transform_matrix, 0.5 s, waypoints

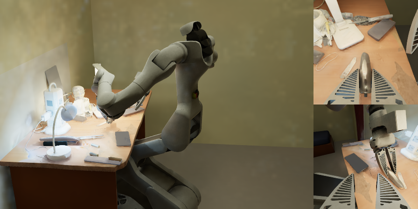R 114 -53 126, 3 82 -57, 100 -4 0, 64. L 222 14 55, 22 -53 -82, -93 -37 -1, 33. Base. Camera -890 1518 818, 44 -83 -34, -88 -47 0
right matrix: 0.026 0.999 0.032 0.114 0.573 -0.041 0.819 -0.053 0.819 -0.003 -0.574 0.126; gripper: 0.064
left matrix: 0.298 -0.928 0.222 0.222 -0.761 -0.372 -0.531 0.014 0.576 -0.011 -0.817 0.055; gripper: 0.033
base: 0.000 0.000 0.000

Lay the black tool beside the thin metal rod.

right matrix: 0.029 0.999 0.034 0.114 0.572 -0.045 0.819 -0.053 0.819 -0.004 -0.573 0.126; gripper: 0.066
left matrix: 0.501 -0.789 0.355 0.222 -0.642 -0.614 -0.460 0.029 0.581 0.003 -0.814 0.061; gripper: 0.020
